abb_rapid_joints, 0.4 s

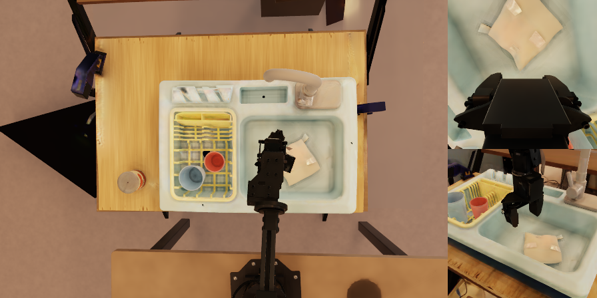R joints -5 4 17 1 65 105, 314 -24 88, 2 0 -100, -93 36 -2, 47. Camera 346 -15 913, -2 10 -99, -4 -99 -10
MoveAbsJ [-4.7,4.2,16.9,1.1,64.8,105.4], vmax, fine, tool0;
g_MoveTo 46.7;

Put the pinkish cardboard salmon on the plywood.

MoveAbsJ [-5.9,6.2,19.5,1.4,60.9,105.6], vmax, fine, tool0;
g_MoveTo 45.7;
